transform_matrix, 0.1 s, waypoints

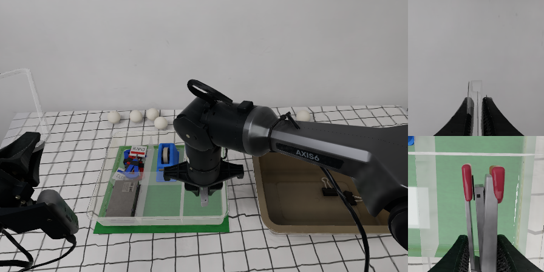R 295 31 91, 13 2 -99, 3 -100 -2, 18. L 267 283 269, 100 -6 0, 0 0 -100, 6. Camera 13 18 546, 69 2 -73, 0 -100 -3
right matrix: 0.992 0.030 0.126 0.295 0.028 -0.999 0.021 0.031 0.127 -0.018 -0.992 0.091; gripper: 0.018
left matrix: -0.060 -0.001 0.998 0.267 -0.998 0.001 -0.060 0.283 -0.001 -1.000 -0.001 0.269; gripper: 0.006

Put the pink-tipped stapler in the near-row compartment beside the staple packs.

right matrix: 0.991 0.042 0.125 0.298 0.040 -0.999 0.021 0.030 0.125 -0.016 -0.992 0.032; gripper: 0.013
left matrix: -0.058 -0.013 0.998 0.267 -0.998 -0.006 -0.058 0.283 0.006 -1.000 -0.012 0.270; gripper: 0.000
